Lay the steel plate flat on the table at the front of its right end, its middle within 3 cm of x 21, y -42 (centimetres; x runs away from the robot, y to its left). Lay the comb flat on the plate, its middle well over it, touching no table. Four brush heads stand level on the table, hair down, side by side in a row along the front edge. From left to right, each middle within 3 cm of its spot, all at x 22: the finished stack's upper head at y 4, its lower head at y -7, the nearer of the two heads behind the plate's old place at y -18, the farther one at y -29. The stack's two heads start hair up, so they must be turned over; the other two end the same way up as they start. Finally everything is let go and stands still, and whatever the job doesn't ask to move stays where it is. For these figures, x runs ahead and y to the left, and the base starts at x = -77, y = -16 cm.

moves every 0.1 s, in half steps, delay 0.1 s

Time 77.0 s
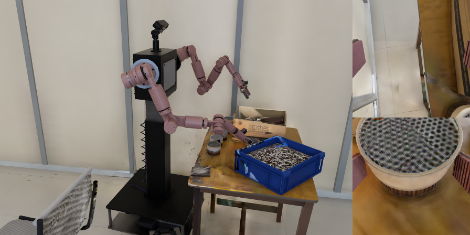C520 R611708688565565538550500414076e491654647 L632669808555582482468500405082e557654842 E500539

hold
R497494499
R497486497
R489468493
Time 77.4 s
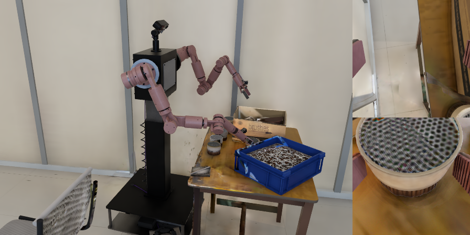C520 R611706688566565538550500414076e491654647 L632669808555582482468500405082e557654842 E500539

R482452489
R486460490
R489472491
R494486496
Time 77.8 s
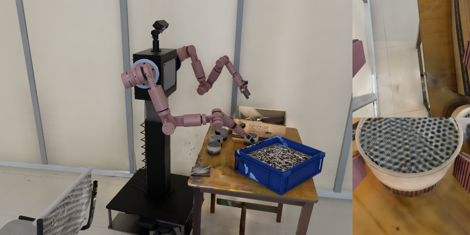C520 R608698686566565538550500414076e489655646 L632669808555582482468500405082e556654842 E500539

R499496498
hold
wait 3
R488498489500498500490
R476496478500496500490
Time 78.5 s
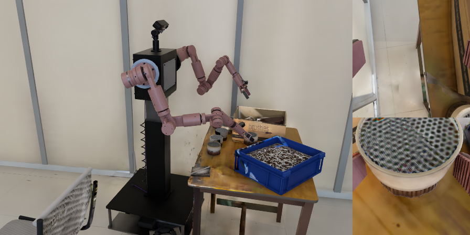C520 R607697685565565538551500414076e488656644 L632669808555582482468500405082e556654842 E500539

R453492452498492501490
R429490431498488501490
R414492423498486501490
R401496423498486501490
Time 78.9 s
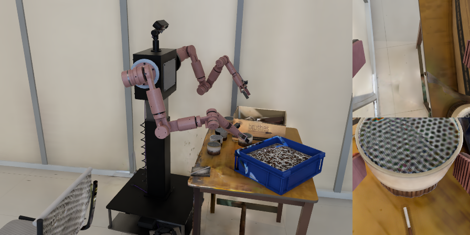C520 R597695677563565542556500417076e483659636 L632669808555582482468500405082e556654843 E500539

R390504428498486501490
R384510435498486501490
R383512439500486500490
R382512440500486500490
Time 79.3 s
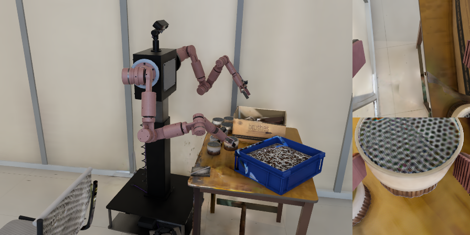C520 R571694661557565550566500425076e463662618 L632669808555582482468500405082e556654843 E500539

R387524450499488503490
R397532460499490503490
R422540479
R444546491
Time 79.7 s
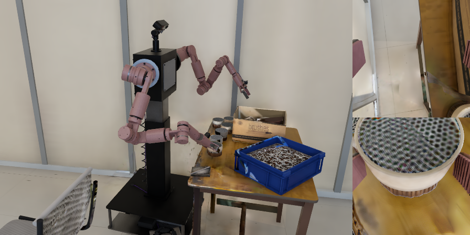C520 R548700651552566554572500431076e443661610 L632669808555582482468500405082e556654843 E500539

R468538498
R488530502
R494518502
R498510501
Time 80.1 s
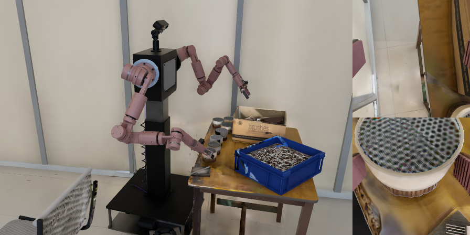C520 R542707650552566554572500431076e435661612 L632669808555582482468500405082e556654842 E500539

R500504500
hold
R500500500500498500514
R500500500500498500507
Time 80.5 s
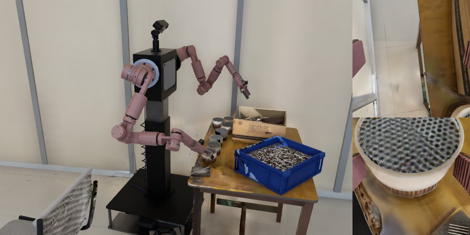C520 R542707650552566554572500431076e435661612 L632669808555582482468500405082e556654842 E500539

R500500500499500498506
hold
hold
hold
